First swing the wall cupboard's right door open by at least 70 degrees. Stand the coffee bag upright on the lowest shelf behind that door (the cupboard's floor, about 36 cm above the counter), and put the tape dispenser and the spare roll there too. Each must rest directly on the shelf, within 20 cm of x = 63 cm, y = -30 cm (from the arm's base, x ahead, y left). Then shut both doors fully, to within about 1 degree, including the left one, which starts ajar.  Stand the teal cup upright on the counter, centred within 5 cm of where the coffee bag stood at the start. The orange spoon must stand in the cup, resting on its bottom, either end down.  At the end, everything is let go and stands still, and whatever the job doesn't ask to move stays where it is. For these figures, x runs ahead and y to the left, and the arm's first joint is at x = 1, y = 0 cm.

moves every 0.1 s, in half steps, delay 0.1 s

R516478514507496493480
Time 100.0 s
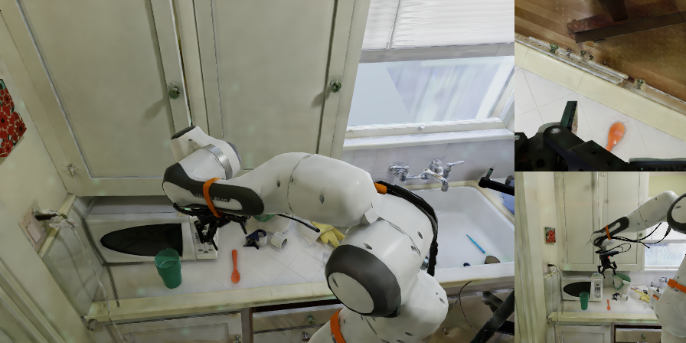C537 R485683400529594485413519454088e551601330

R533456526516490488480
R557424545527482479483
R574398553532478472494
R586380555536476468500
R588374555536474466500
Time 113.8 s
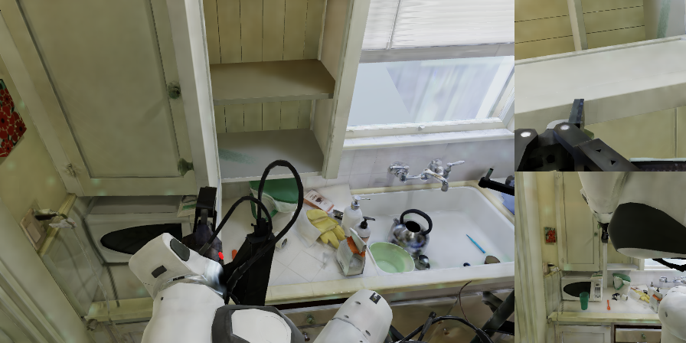C537 R481607360498518598487597482083e593639277

R542572555470488517500
R533572560470486517500
R517554546478486514500
R510552550478488514500
R508554553478488514500
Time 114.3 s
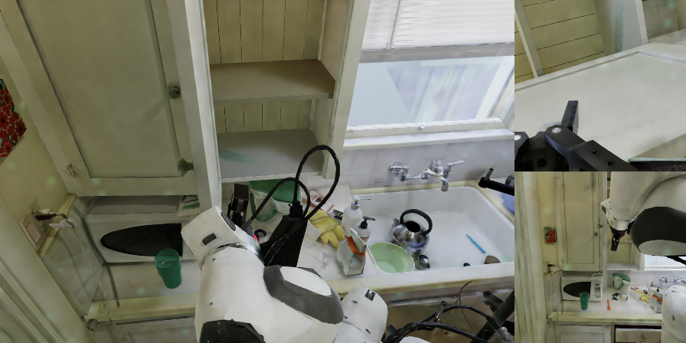C537 R490619370493536593480591463087e603641283

R509562563474488515500
R504552553478488514500
R502554555478488514500
R501556557476488513500
R503564563474488513500
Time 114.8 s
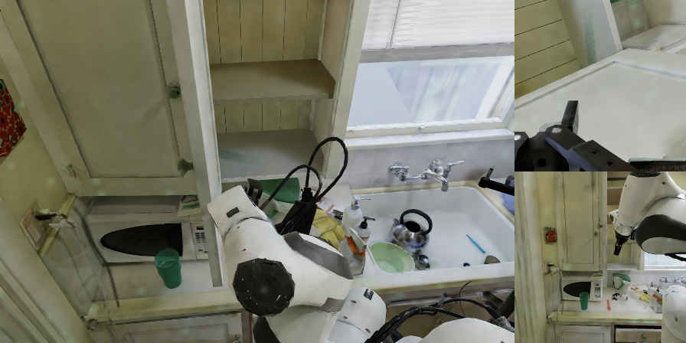C537 R495629382488550586474582449087e607642288

R498552550478488512500
R496556550478488512500
R498558552478488512500
R499566562474488513500
R496554550481488510500e520492539
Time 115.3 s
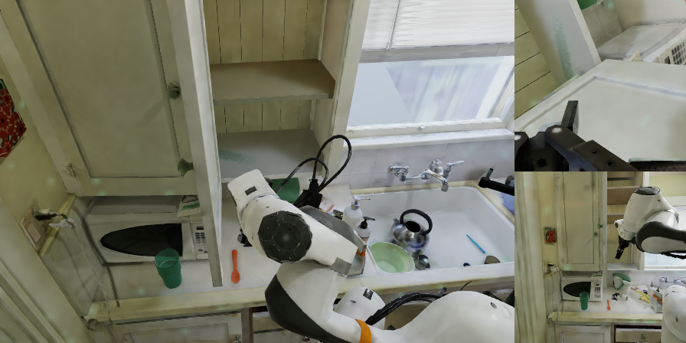C537 R498638392484560578468572438087e609641291

R494558552479488510500
R492560553478490512500
R492568564476492513500
R488558551481492510500
R489560555481492510500
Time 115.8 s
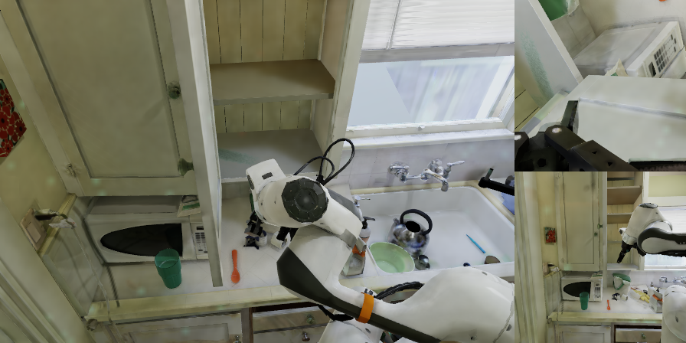C537 R501648402477569568462558428087e611640295

R491562559481494510500
R494570568477496511500
R491560557483496508500
R493562560483496508500
R492568564481498508500
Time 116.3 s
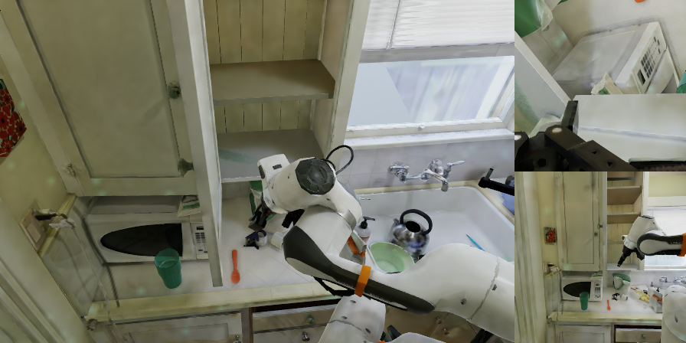C537 R503658411471576558457544421087e611637300

R498576570478500512500
R495564558483498508500
R495568558483498508500
R495572558483498508500
R498580564483500510500
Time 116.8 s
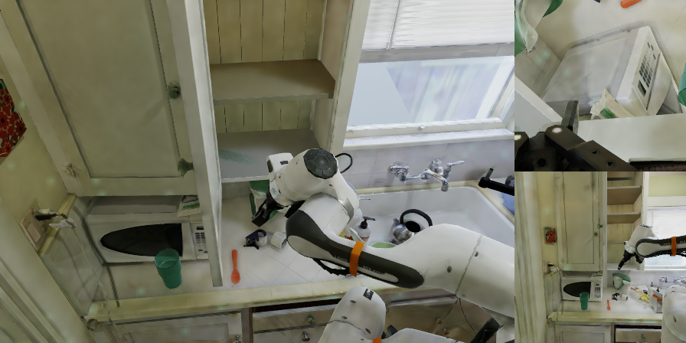C537 R505668421467581549452530418087e609631305

R494568552487498507500
R496570550487498505500
R496574550487496505500e485462563
R499582556487496507500e486462571
R494568548489494505500
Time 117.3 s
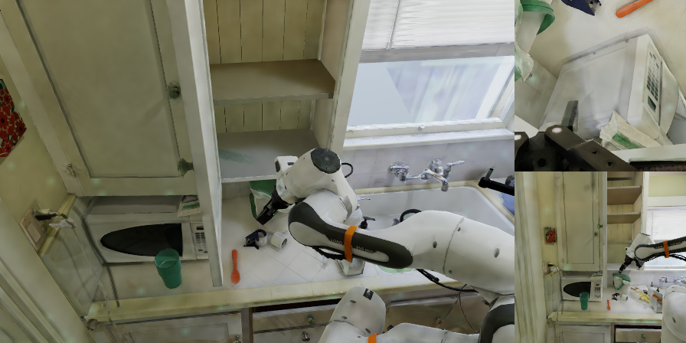C537 R509680430464583542447518417087e607626311

R494570548491494505500
R494574550494494503500
R500584554494494503500
R497570544494494501500
R499572546496494500500
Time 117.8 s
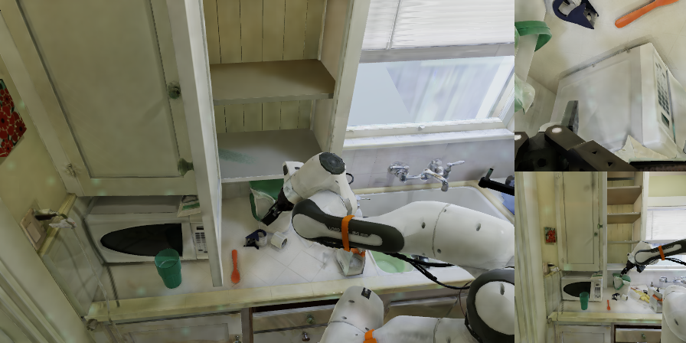C537 R512692438459584536445509417087e606622319

R498576548498494500500
R502586551498494502500
R499574540498492500500
R501576540498492498500
R503576543500492498500
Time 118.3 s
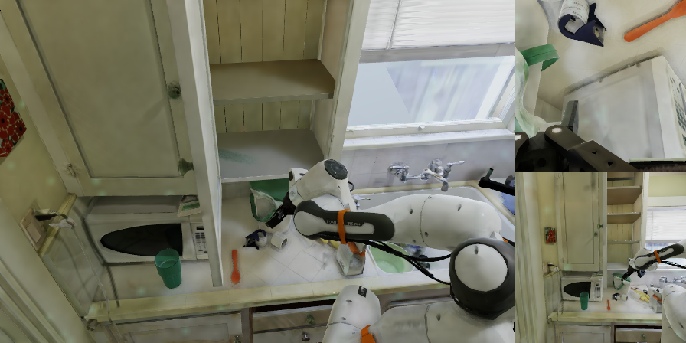C537 R516704445457584533444504417087e604620329

R506586547500494500500
R501572538500494498500
R503574539500492498500
R505576541502492496500
R509586545502492498500
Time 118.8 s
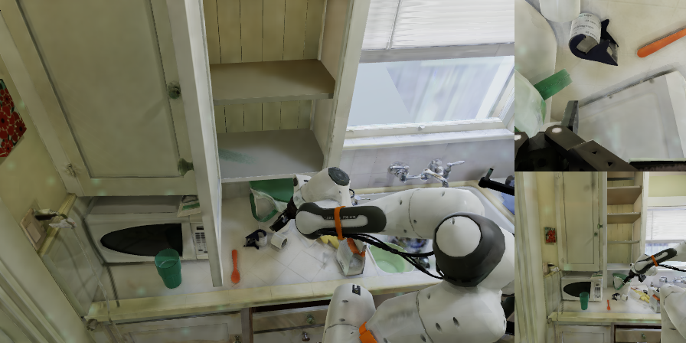C537 R520717452455584531444501417087e603619340

R504570535504492497500
R504570537504492497500
R505572539504492497500
R511584544504494497500
R506568537504492497500
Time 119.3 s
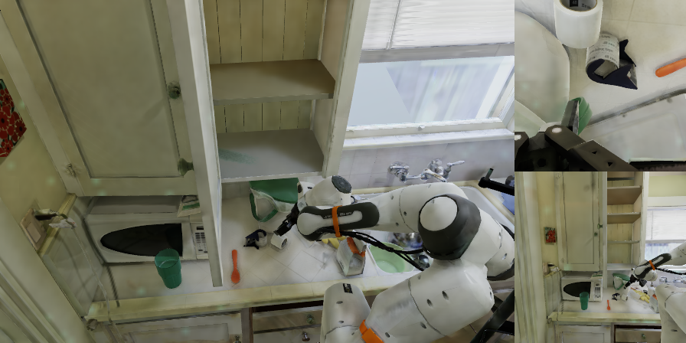C537 R525731459454583531443499418087e602621352

R504564535504492497500
R502556534504492497500
R500554532504492498500
R496548530506492501500
R491540525506492501500
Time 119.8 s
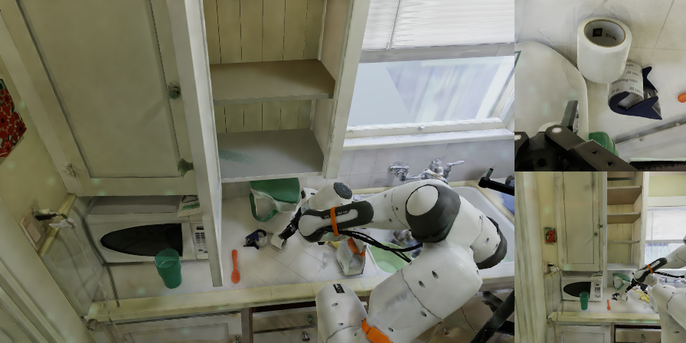C537 R530741464455584530443498418087e602624361

R486528518506490501500
R482524516506490501500
R482520516508490501500
R484520516508490501500
R484522516508490501500
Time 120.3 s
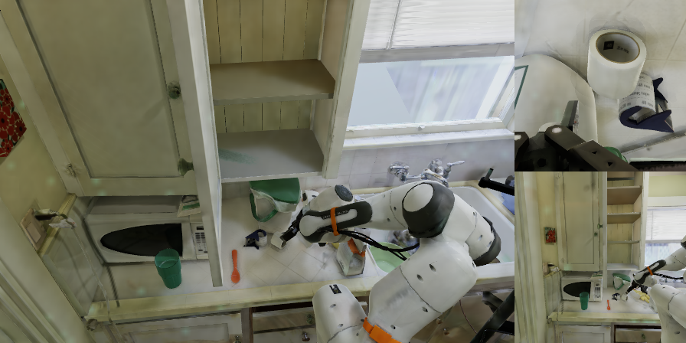C537 R531746466454584529443497418087e603627365

R484522516506492501500
R484522516506492501500
R482518514508490499500
R480512512508490499500
R479508510508490499500
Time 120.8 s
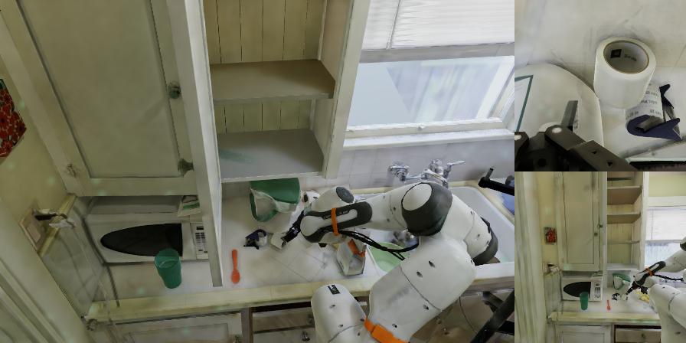C537 R532749467454584529443496418087e604630368

R479506510508490499500
R479504508508490499500
R479506508508490497500
R481504506506492499500
R487504505504494498500
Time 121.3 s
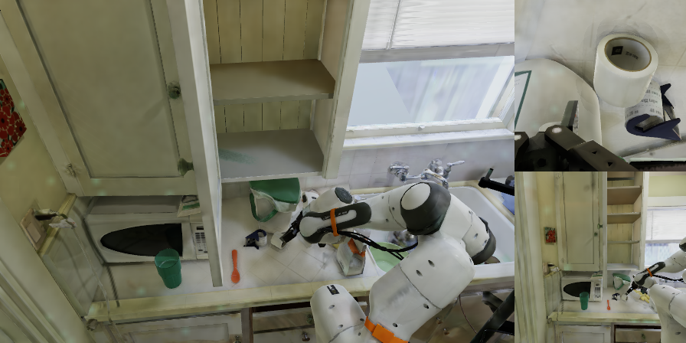C537 R531750468453583529445498417087e604630369

R496500503
hold
R504500500
hold
hold
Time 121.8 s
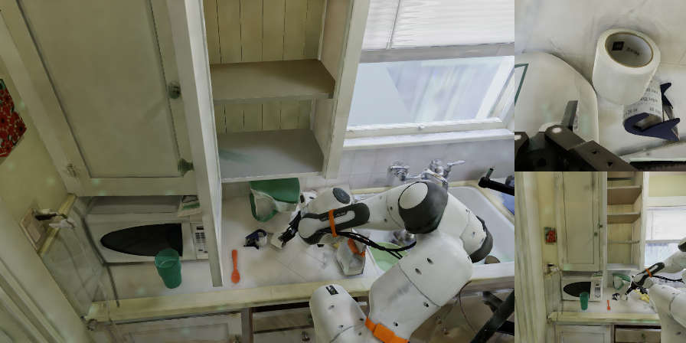C537 R529750469453583530447500415087e604631371

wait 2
R498512504500498500500
R495526507500494500500
R488542513500490500500
R482552518500488502500
R478556519500490502500
R476558519500492502500
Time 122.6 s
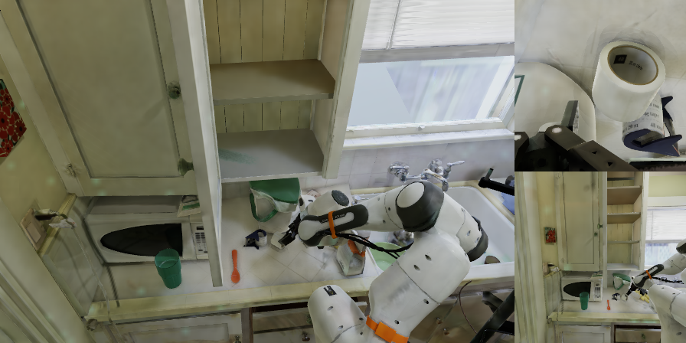C537 R529756469452583528450500413087e604635374

R478550519
R482544518
R486530516
R492520515
R494512513
